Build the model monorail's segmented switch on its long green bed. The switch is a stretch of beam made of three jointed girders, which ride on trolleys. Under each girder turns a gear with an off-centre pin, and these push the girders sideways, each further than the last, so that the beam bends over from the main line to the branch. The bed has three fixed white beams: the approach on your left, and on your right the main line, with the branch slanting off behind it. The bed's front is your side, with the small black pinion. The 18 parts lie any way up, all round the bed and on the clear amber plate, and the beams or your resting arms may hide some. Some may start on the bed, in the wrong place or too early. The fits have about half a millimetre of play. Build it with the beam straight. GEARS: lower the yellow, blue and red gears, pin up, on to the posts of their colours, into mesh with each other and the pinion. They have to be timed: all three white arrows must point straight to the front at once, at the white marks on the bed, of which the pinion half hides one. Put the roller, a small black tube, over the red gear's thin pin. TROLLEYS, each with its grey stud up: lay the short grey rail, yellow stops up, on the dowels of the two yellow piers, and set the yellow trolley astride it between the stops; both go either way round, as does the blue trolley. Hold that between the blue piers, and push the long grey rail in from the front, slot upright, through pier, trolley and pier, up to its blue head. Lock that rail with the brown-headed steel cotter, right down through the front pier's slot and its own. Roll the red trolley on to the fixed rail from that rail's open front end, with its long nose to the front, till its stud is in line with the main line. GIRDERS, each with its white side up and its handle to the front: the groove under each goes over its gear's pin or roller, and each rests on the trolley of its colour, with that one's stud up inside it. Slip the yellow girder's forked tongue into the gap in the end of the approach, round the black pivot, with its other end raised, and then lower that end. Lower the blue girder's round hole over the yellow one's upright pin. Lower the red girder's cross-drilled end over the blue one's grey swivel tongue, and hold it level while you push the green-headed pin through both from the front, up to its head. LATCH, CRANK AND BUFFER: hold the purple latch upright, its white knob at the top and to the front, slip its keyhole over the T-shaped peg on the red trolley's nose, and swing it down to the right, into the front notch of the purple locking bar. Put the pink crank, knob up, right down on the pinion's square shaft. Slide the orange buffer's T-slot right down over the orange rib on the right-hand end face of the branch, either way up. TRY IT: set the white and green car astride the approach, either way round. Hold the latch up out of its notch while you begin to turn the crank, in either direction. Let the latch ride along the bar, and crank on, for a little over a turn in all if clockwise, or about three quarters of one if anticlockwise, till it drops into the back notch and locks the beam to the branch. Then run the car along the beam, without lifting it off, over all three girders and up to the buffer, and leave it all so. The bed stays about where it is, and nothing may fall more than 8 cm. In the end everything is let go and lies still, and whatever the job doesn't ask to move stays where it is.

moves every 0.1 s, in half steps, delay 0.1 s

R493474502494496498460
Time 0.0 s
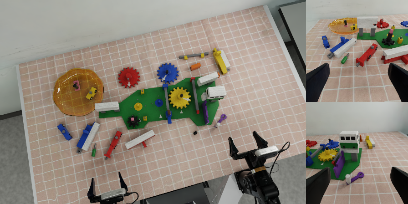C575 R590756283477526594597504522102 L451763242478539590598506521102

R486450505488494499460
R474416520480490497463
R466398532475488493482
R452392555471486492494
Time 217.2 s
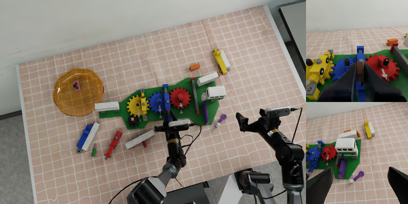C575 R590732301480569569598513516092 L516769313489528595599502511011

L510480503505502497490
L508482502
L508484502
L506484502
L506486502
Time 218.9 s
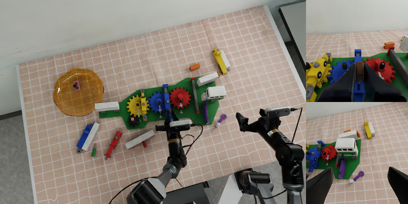C575 R590732301480569569598513516092 L517767313490526596600501510011

L498518501
L498522501
L498522501
L498522501
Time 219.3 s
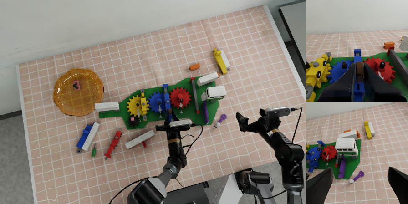C575 R590732301480569569598513516092 L517768314490526596600501510011

L496518501
L496514501
L496512501
L496514501
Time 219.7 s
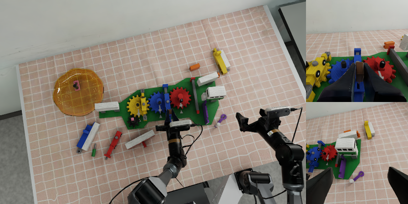C575 R590732301480569569598513516092 L517769314490526596600501510011

L496514501
L496510501
L496506501
L498504501
hold
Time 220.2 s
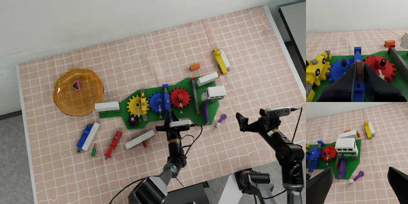C575 R590732301480569569598513516092 L517770314490526596599501510011

hold
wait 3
L498504499
L498510501
L498514501
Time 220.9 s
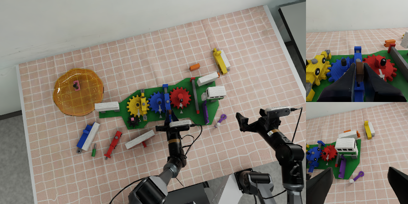C575 R590732301480569569598513516092 L517771314490526596599501510011

L498518501
L498522499
L501524498
L500500500500500500490
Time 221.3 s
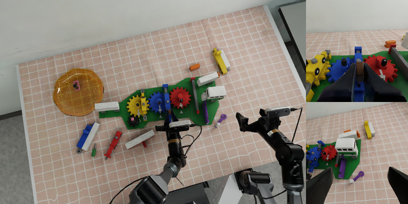C575 R590732301480569569598513516092 L517771314490524597599500511011

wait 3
L500508500
L498516499496500501490
L498518499493500502490
L498524499493500502490
L500528500494500500490
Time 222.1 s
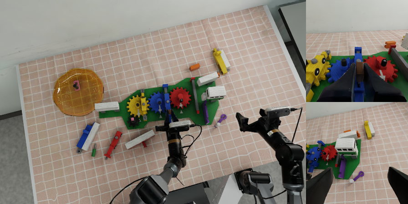C575 R590732301480569569598513516092 L517771314490524597599500511011

L498532499
L498538499
L500542500494500500490
L500546500494500500490
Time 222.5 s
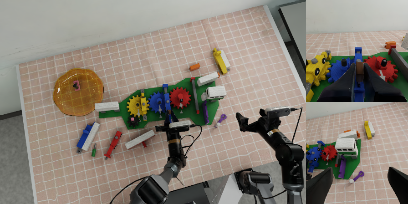C575 R590732301480569569598513516092 L517771314489522597599500511011

L500500500500500500490
L500500500500500500490
L500506500
L500506500
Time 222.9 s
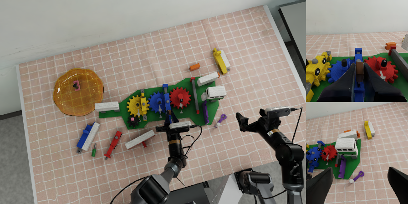C575 R590732301480569569598513516092 L517771314489521597599500512011

L498496501492500500490
L495488503487502501490
L497480503487502501490
L498472501494500500490
L500476500
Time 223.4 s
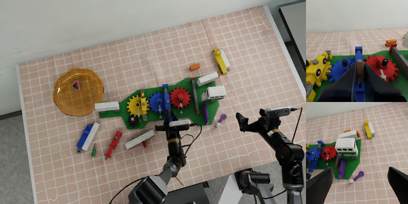C575 R590732301480569569598513516092 L516770314489527596599502510011

L500482500
L501492498
L501498498
hold
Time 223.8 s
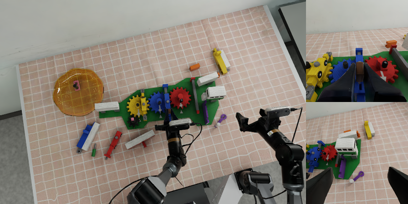C575 R590732301480569569598513516092 L516769314489527596599502511011

hold
L501496498
L501496498
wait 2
L503498497501500496490
L506500493
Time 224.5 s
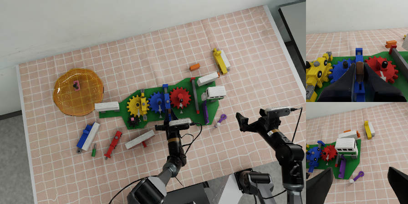C575 R590732301480569569598513516092 L516769314489527596599502511011

L506500493
L505500495
L505500495
L505500495
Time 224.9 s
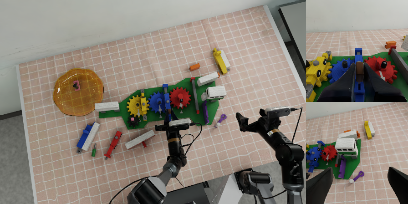C575 R590732301480569569598513516092 L517769314489527596599500511011

L503500495
L503500495
L503500497
hold
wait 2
